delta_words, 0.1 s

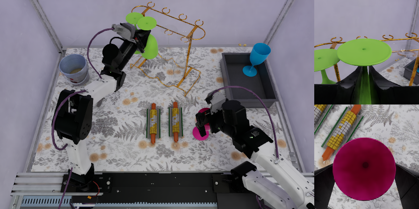R 192 802 398, -41 57 71, 87 0 49, 90. L -46 612 698, 57 -36 74, 80 3 -60, 11. Camera 945, -1 86 50, 100 1 0

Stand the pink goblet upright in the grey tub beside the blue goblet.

R left 4 down 10 away 2 tipaway 1 open 1 L right 3 down 8 away 4 tipnear 2 tipleft 1 close 11
